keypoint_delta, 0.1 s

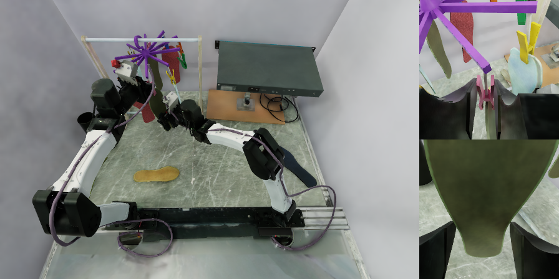R -188 662 529, -84 16 52, 52 -9 85, 63. L -216 501 546, 40 1 92, 92 -1 -40, 18. Camera 856, 2 85 52, 100 -2 0

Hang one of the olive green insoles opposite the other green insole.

R499502500492501487508498514 L500499500530500487470501513
